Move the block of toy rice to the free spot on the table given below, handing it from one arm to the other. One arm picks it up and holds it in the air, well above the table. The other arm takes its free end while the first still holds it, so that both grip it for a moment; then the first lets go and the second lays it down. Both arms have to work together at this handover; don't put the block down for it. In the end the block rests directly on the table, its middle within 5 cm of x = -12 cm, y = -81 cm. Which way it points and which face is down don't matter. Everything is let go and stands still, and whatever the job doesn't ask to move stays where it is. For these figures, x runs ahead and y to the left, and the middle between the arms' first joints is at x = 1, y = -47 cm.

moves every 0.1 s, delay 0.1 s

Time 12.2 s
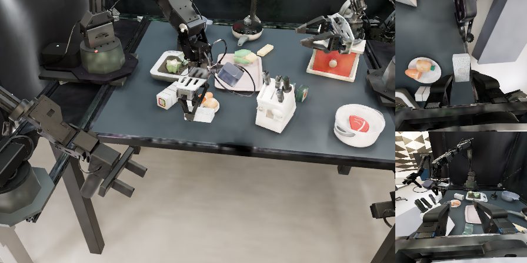C541 R567600468400501503503497600055 L501635430508599486468489406036

L520466517482496484490
L523468519483495483490
L525473522484494482490
L525478523486493482490
L526482524488492481490
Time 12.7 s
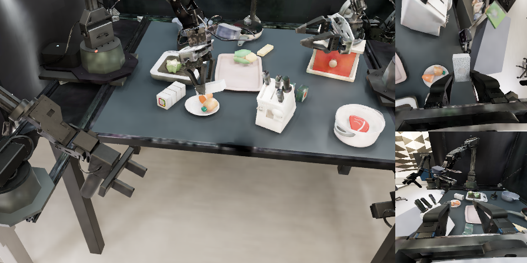C541 R567600468400501503503497600055 L508623438532587462467473409036

L528484525489492480490
L528487525491491479490
L528489527493490479490
L528490527495490479490
L528490527496490479490
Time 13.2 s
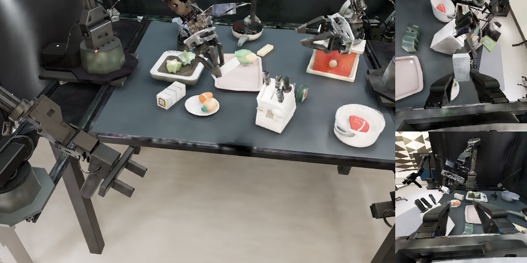C541 R567600468400501503503497600055 L519618448560567457468470410036

L529490527497489479490
L529490525499490479490
L530491523502491478490
L530496523504490480490
L530497521505489481490
